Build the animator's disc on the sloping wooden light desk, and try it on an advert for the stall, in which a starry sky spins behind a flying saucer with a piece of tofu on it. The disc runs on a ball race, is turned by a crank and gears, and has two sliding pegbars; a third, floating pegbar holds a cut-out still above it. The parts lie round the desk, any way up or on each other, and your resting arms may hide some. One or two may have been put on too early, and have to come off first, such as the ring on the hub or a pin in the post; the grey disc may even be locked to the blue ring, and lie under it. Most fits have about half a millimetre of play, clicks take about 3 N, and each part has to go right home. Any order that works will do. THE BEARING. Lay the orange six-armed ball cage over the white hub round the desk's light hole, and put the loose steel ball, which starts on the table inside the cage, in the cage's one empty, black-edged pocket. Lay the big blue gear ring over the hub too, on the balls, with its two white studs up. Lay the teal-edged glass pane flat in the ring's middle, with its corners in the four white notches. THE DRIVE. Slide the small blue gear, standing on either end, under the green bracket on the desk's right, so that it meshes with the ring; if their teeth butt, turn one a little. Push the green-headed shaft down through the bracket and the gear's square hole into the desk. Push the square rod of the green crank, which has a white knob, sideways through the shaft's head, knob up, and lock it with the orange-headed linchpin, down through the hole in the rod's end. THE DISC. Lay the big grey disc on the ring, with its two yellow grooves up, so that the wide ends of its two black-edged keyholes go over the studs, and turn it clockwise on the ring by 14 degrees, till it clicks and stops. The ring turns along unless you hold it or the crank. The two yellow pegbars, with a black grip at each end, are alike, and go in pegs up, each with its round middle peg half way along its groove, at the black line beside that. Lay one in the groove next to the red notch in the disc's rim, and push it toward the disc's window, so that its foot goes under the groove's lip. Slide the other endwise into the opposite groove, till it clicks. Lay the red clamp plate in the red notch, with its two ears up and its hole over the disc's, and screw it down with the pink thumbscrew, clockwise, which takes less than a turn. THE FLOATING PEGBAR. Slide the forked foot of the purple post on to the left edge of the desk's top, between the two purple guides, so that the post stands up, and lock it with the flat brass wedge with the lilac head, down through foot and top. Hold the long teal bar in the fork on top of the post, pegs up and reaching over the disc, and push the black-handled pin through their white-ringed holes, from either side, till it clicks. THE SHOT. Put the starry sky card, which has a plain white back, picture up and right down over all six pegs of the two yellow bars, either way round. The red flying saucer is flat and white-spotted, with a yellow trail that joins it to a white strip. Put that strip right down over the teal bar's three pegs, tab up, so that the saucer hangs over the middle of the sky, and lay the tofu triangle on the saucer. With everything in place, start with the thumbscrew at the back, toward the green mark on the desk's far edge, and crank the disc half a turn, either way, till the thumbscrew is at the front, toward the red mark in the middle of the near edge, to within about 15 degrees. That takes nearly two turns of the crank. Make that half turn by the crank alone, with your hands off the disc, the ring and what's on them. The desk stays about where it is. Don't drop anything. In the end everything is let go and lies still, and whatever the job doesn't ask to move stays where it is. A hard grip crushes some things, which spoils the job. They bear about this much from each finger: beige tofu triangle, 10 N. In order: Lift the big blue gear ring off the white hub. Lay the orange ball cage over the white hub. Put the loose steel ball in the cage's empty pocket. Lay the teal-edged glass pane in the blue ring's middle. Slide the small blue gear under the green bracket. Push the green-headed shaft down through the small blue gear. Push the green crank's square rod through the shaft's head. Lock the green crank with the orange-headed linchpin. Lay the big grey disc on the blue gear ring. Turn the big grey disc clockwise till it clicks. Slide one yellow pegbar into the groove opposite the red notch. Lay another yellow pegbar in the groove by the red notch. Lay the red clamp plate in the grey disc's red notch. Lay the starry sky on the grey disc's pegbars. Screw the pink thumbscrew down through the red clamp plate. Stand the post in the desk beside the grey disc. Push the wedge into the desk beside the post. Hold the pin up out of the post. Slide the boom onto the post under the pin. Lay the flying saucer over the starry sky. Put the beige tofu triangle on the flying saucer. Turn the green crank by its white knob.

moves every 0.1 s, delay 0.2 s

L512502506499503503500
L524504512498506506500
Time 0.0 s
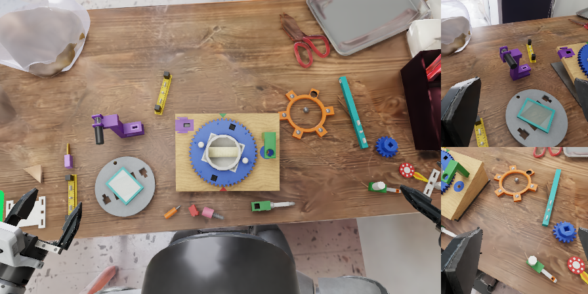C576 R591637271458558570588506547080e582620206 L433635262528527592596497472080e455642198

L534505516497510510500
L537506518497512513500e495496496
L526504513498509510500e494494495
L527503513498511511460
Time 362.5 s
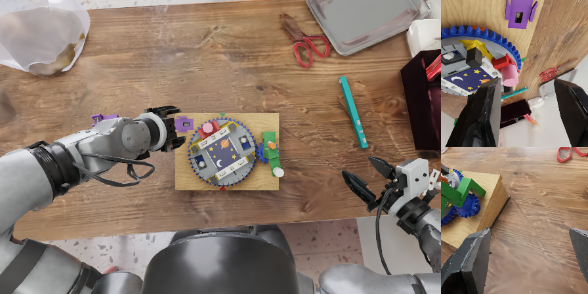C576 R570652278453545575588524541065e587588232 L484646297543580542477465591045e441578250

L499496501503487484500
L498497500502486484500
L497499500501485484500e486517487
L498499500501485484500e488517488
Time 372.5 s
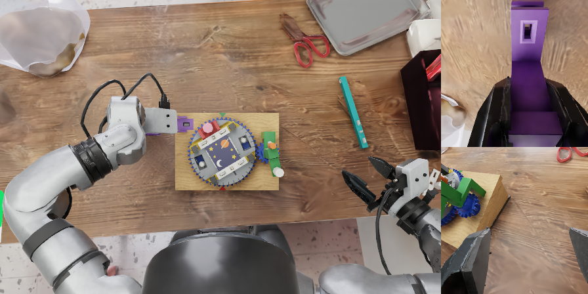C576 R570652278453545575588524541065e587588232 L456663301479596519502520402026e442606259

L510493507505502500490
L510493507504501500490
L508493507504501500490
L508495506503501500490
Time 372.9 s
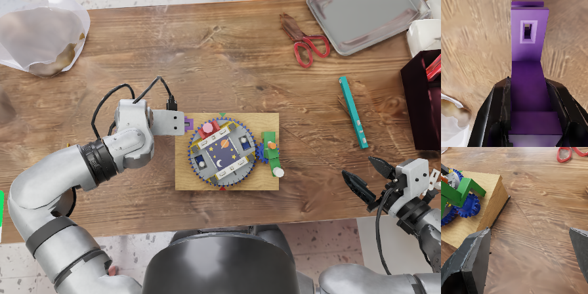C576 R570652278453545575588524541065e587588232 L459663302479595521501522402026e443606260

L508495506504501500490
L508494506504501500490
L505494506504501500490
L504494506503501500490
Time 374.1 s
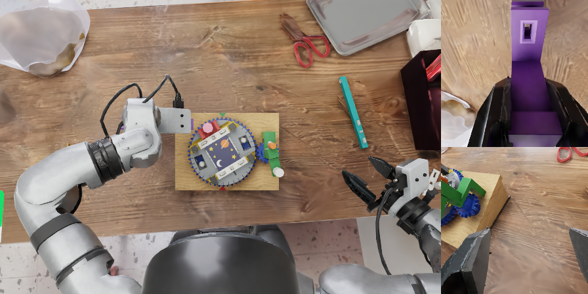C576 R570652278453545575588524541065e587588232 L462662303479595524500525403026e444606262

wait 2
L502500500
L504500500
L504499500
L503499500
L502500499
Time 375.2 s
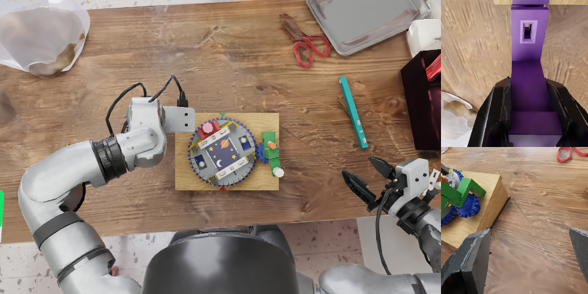C576 R570652278453545575588524541065e587588232 L464661304479595525500526403026e446606263

L499501499500501501490
hold
hold
hold
hold
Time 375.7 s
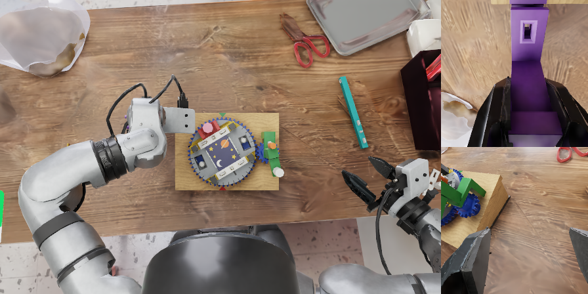C576 R570652278453545575588524541065e587588232 L464661303479595525499525403026e446606263

hold
L501500500
L502500500
L504500500
L506500500
L506500500
L506500500
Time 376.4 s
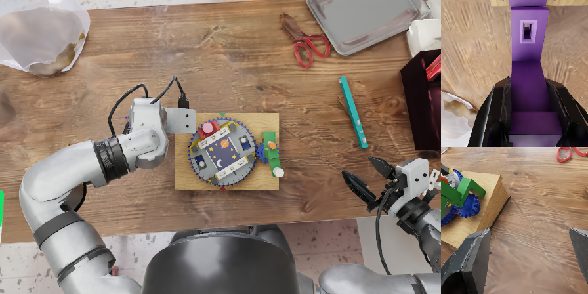C576 R570652278453545575588524541065e587588232 L465661303479594525499526403026e446606263

L507501500
L507501500
L509500501
L500500500500500500490
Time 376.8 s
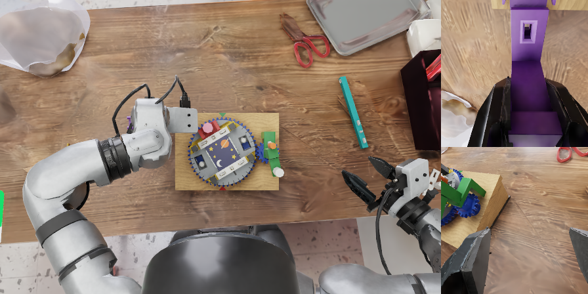C576 R570652278453545575588524541065e587588232 L465661303477594525501525403026e447607263

L500500500
L503500500
hold
hold
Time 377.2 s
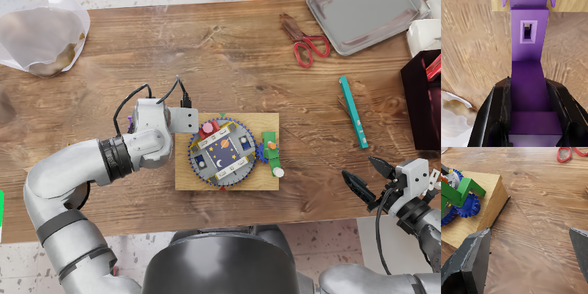C576 R570652278453545575588524541065e587588232 L465661303477594525500526403026e447606264

L500501500
L498501499
L498500499
hold
hold
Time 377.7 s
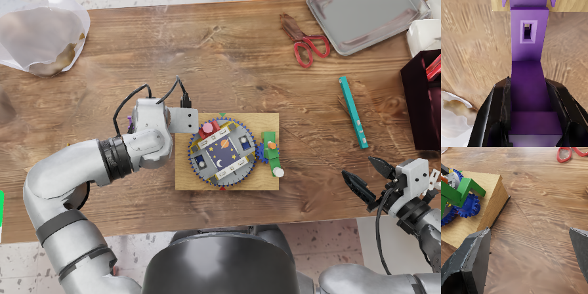C576 R570652278453545575588524541065e587588232 L465661303477594525500526403026e447606263

hold
hold
L500501501
L501501502499501499490
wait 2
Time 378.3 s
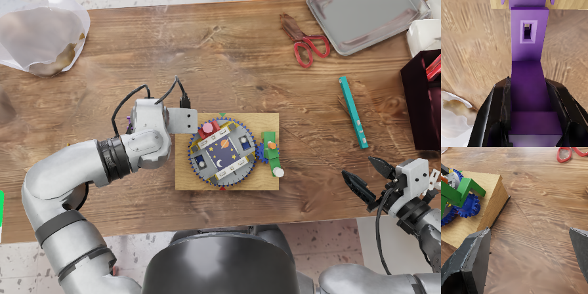C576 R570652278453545575588524541065e587588232 L465661303478594525499525403026e447606263

hold
hold
L502500499
L504500499
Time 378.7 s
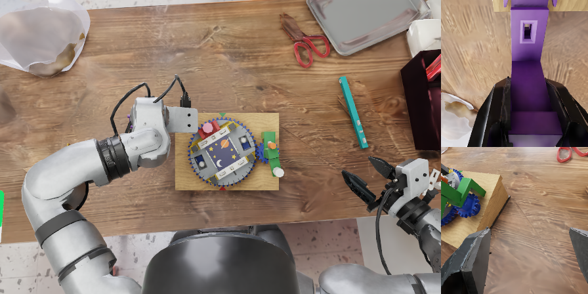C576 R570652278453545575588524541065e587588232 L465661304479594525499525403026e447606263

L506500499
L506500500
L506499500
L506499500
L507500500
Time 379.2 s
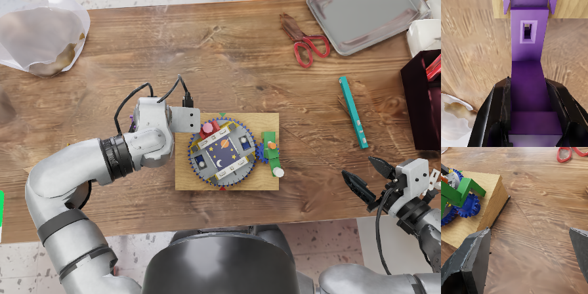C576 R570652278453545575588524541065e587588232 L467661303479595525499525403026e448607264

L506499500
L505499500
L505500500
L506499500
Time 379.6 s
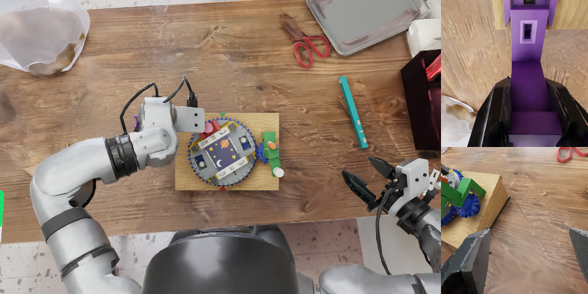C576 R570652278453545575588524541065e587588232 L469661303479595525499525403026e449607265

L506499500
L505499500
L505499500
L507499500
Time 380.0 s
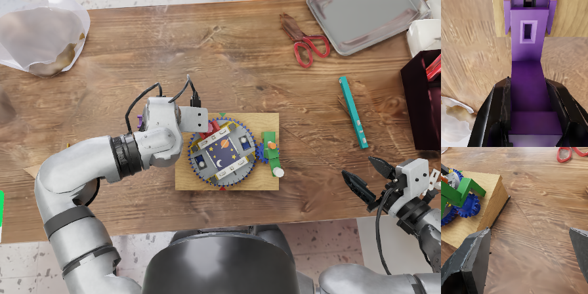C576 R570652278453545575588524541065e587588232 L470661303479595524500525403026e451607266

L500500500
L500500500
L502500500
hold
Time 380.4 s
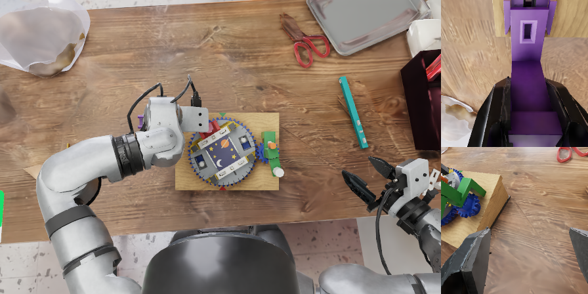C576 R570652278453545575588524541065e587588232 L470661303478595524500525403026e451607266

hold
L501499500
L500499499501502500490
L501499499
L500500500500500500490
L500500500500500500490
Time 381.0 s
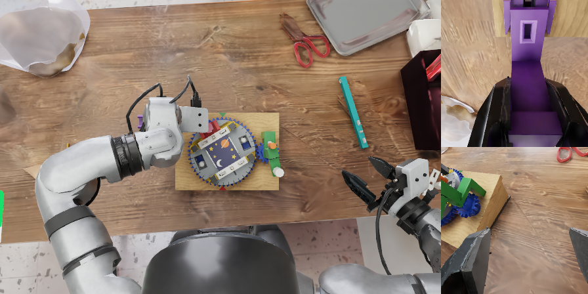C576 R570652278453545575588524541065e587588232 L470661303479594525499526403026e450607265

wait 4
L498499500500501500490
L499499500
hold
L500500500
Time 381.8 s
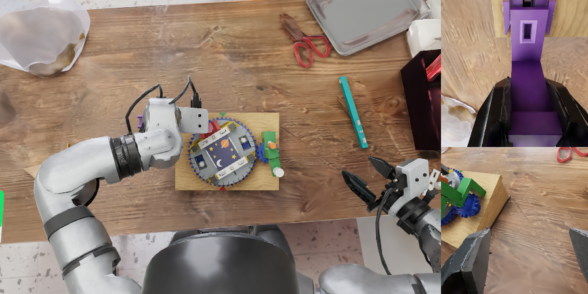C576 R570652278453545575588524541065e587588232 L470661303479594526498526403026e450607265

hold
hold
hold
L499500501
L499501501
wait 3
L501501501
L502501501
L504500500
L500500500
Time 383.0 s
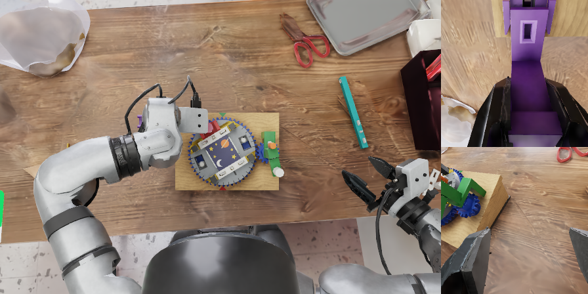C576 R570652278453545575588524541065e587588232 L470661303479595525498525403026e450607265

L500500500500500500490
hold
hold
hold
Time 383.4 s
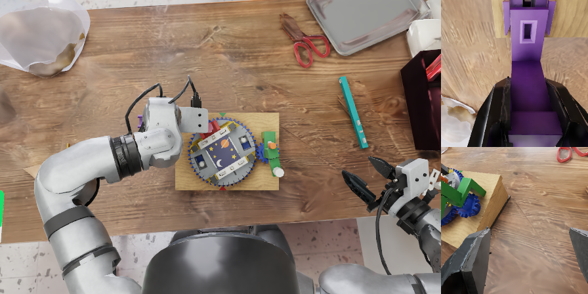C576 R570652278453545575588524541065e587588232 L470661303479595525499525403026e450607265

hold
L498500500
L497500500
L497500500
L498500500
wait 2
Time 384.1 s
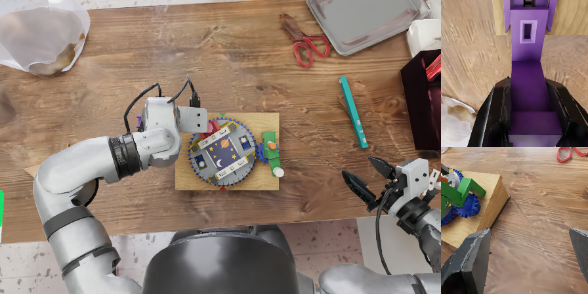C576 R570652278453545575588524541065e587588232 L470661304479595525499525403026e450607265

L499499499
L500498499
hold
L500500500
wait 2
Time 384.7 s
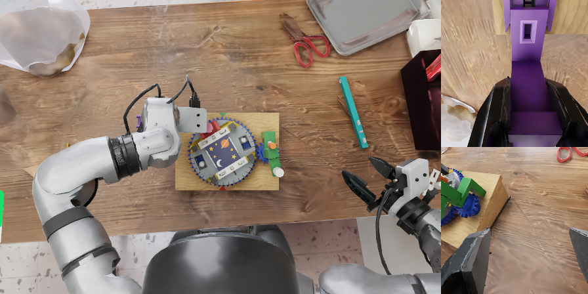C576 R570652278453545575588524541065e587588232 L470661303479594525498526403026e450607265

hold
L501498499
L501497498500501500490
L501497499
L501497499
L500500500
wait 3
L500498500
L501497500
L501497500
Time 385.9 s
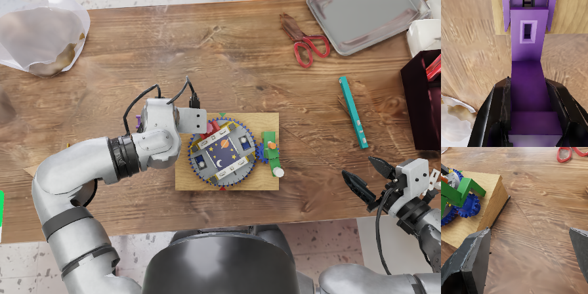C576 R570652278453545575588524541065e587588232 L469661303479594525498526403026e450607265

L501497500
L501497500
L501497500
L501497500
L501497500
L500500500
L500500500
hold
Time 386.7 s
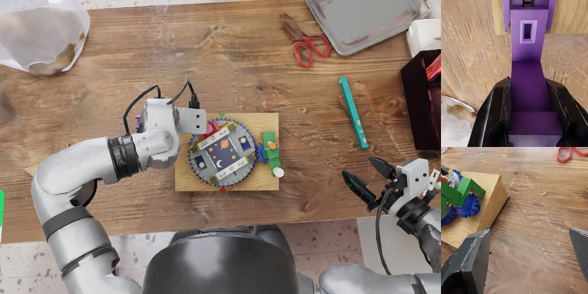C576 R570652278453545575588524541065e587588232 L469661303479595525498525403026e449607265

hold
hold
hold
L502500501
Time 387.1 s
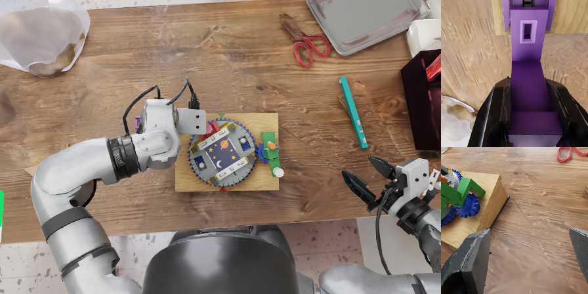C576 R570652278453545575588524541065e587588232 L469661303479594525498525403026e449607265

L504499502
L506498502
L507498503
L507498503
L500500500500500500490
L500500500
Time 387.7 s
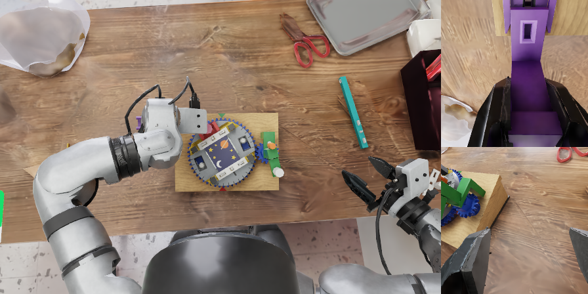C576 R570652278453545575588524541065e587588232 L470661303478595524500525403026e450607265

L502500500
L502500500
L502500500
hold
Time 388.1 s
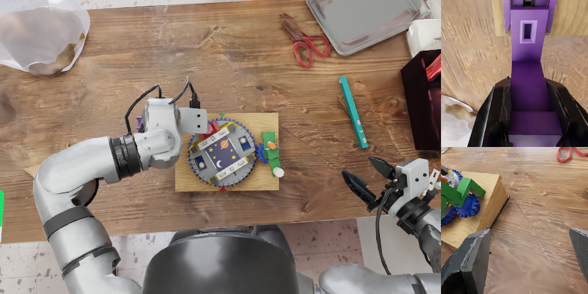C576 R570652278453545575588524541065e587588232 L470661303478595524500525403026e450607265

L501500500501501499490
L502500500
L502499500
L504499500
L505500500
L506499500
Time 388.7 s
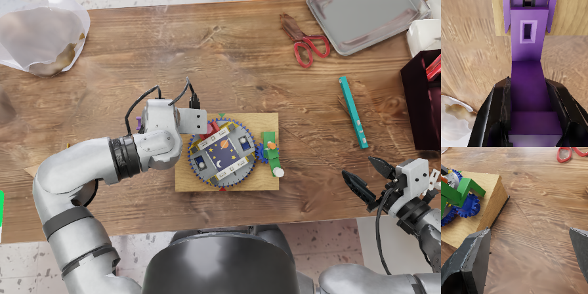C576 R570652278453545575588524541065e587588232 L470661303478594525500525403026e450607265

L507499500
L506499500
L506499501
L507499501
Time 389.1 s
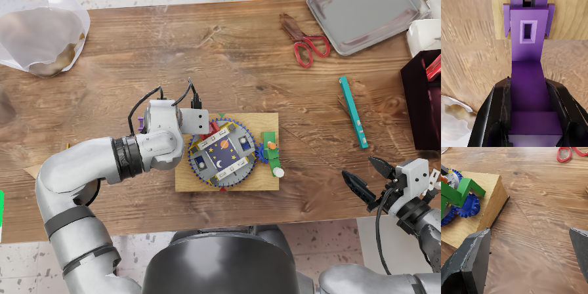C576 R570652278453545575588524541065e587588232 L471661302478594525501526403026e451607266

L507499501
L506499501
L505499501
L505499501
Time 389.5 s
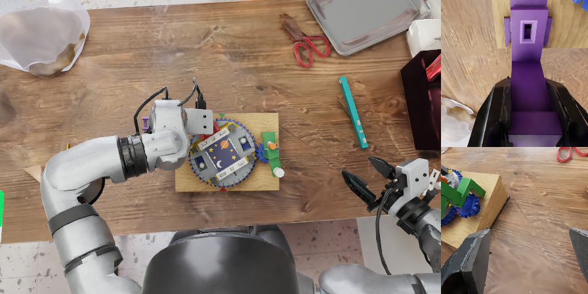C576 R570652278453545575588524541065e587588232 L473661302479595525500526403026e452608266

L505499501
L505499501
L505499500
L504499500
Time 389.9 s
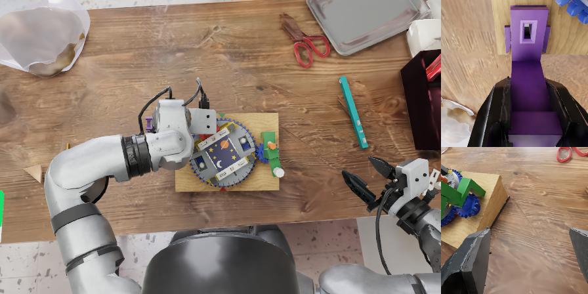C576 R570652278453545575588524541065e587588232 L475661303479595525500525403026e454608267

L502499501
L502499501
L502499501
L502499501
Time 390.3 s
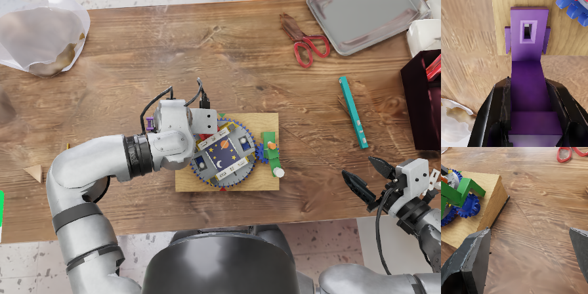C576 R570652278453545575588524541065e587588232 L475661302479594525501525403026e454608267

L502499501
L502499501
L502499501
L502499501500501500514
L502499501500501500512
L501499501500501500510
L493504498
L494504497
L495504498
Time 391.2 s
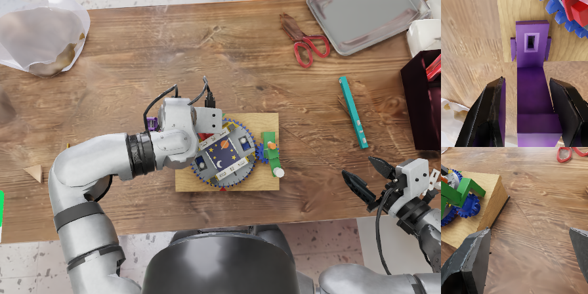C576 R570652278453545575588524541065e587588232 L477660303480594526498526404037e455607268

L497503498
L499502499
hold
hold
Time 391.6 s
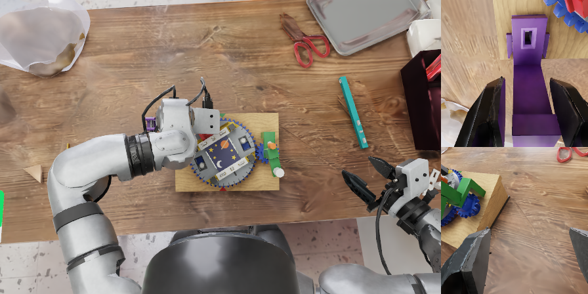C576 R570652278453545575588524541065e587588232 L476661303480595525499525403037e454607267

hold
L501488496
L503475493
L505457487
L506448483
L502450482500496495500
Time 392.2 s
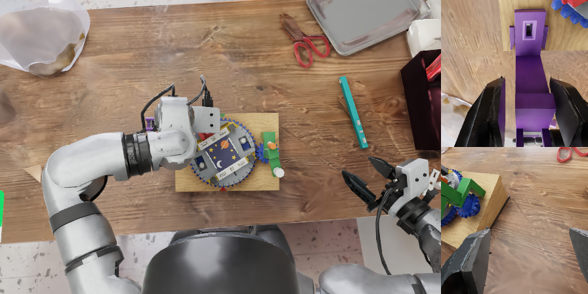C576 R570652278453545575588524541065e587588232 L477652301480594526499527404037e454601267

L499456484500492491500
L496471488502489486500
L496482492504488483500
L495492494505487482495
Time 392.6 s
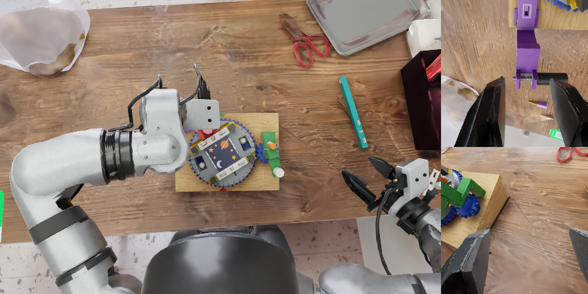C576 R570652278453545575588524541065e587588232 L476636297485595527508528404037e450591264

L495495496507487482495e480486481
L497500493506487482500e481491481
L498505487503486481500
L497506491503487480500
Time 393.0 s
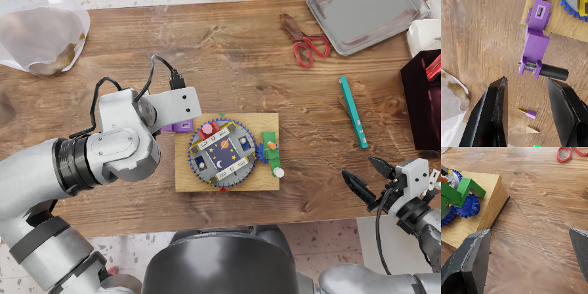C576 R570652278453545575588524541065e587588232 L472634296499594534530533410033e442591258

L496504495505488481500
L494502499507488481500
L496502499508488481500
L496504500509488481500e481502465
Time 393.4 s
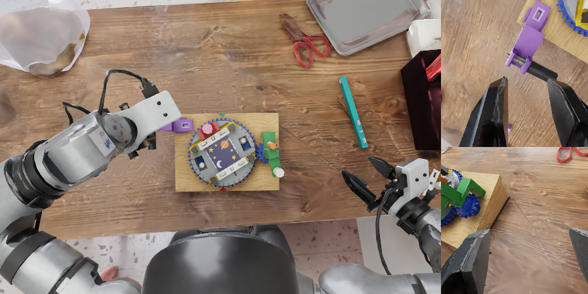C576 R570652278453545575588524541065e587588232 L468638293512592538553527419033e434594249

L497506500508489481500e484498462
L495510499507489481500
L495514498506489481500
L493513500508488481500
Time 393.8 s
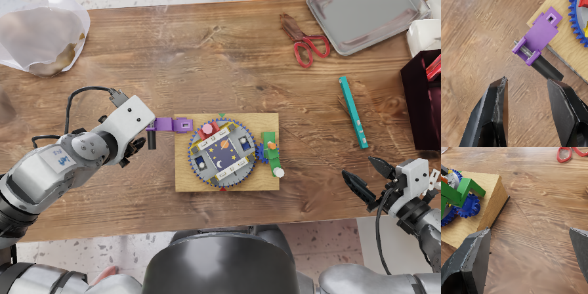C576 R570652278453545575588524541065e587588232 L463642292523584549570520432033e428595237

L493514501509488480500
L488519501509488481500
L483523500509488482500
L488515501507492488500
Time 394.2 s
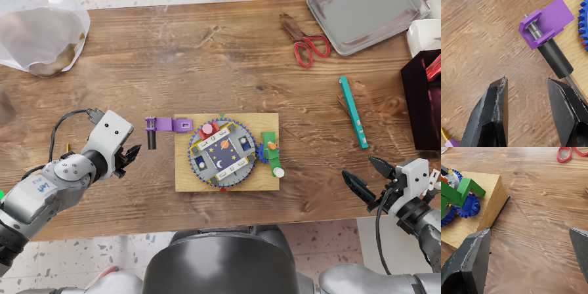C576 R570652278453545575588524541065e587588232 L459650290531575559584507446033e427593227

L482513499506494493500
L475517496505495496500
L468523493504494497500
L464518492506491498500
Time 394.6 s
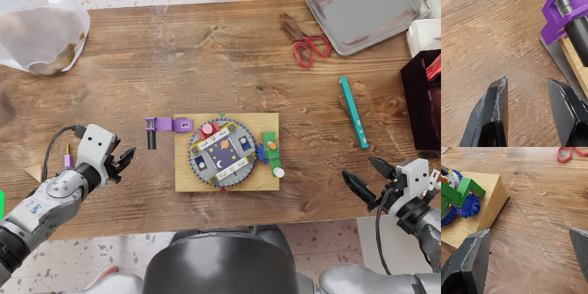C576 R570652278453545575588524541065e587588232 L453657289533566567589500455033e426594225

L462512490508487498500
L468507491508488499500
L468506492509486499500
L465507490509483499500
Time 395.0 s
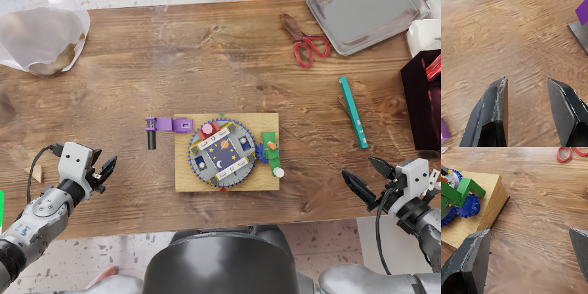C576 R570652278453545575588524541065e587588232 L441662286526560576594501466033e426597225

L461508489510480498500
L460508489511479499500
L460509491511478499500
L460510491511478500500
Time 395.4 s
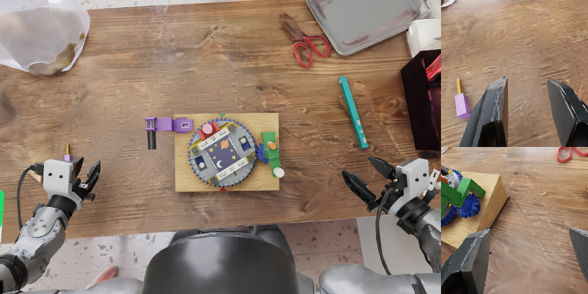C576 R570652278453545575588524541065e587588232 L431665284511549586599502486033e425602225

L463511493509481501500
L466512494507483501500e503525491
L476507495504489502500e502515491
L482505501504492502500
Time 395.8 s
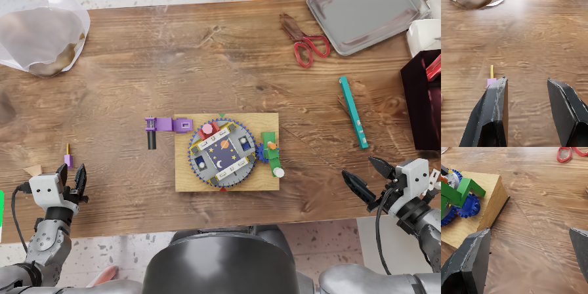C576 R570652278453545575588524541065e587588232 L420670282492539592600500509033e426612224

L486507505503494502500
L487513501501494501500
L488509498500496501500
L491508498
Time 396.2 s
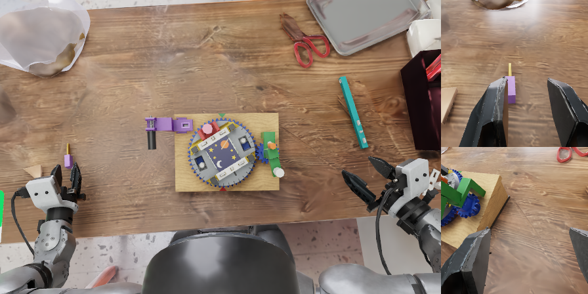C576 R570652278453545575588524541065e587588232 L416672284484534593598499518033e427617223

L493508499
L494509499
L494507498
L495507498
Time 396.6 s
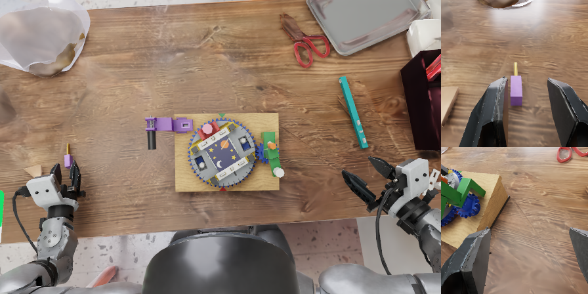C576 R570652278453545575588524541065e587588232 L415674285483533593598499519033e428621223

L495507498
L495508498e502506494
L495506497e502505493
L497503497
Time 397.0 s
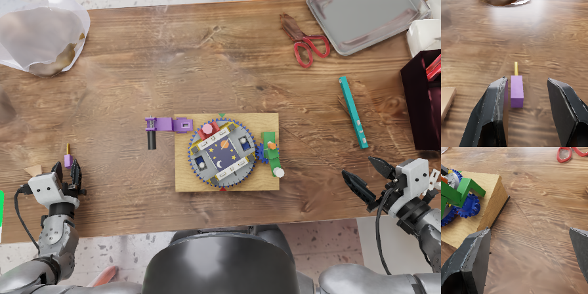C576 R570652278453545575588524541065e587588232 L414676286482533593598499520033e429622223

L498500498
L498503496
L498504495
L498503495
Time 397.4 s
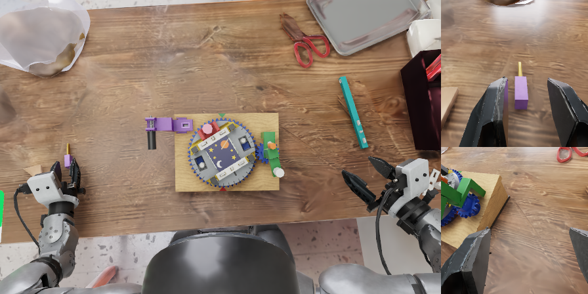C576 R570652278453545575588524541065e587588232 L414676286481533593598499520033e429623222

L499502496
L500501497
L500501498
hold
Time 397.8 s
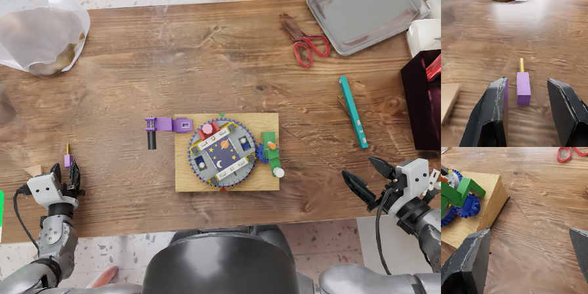C576 R570652278453545575588524541065e587588232 L413677285481534592598500520033e429623222

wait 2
L499504503
L499508505
L498509506
L497508506
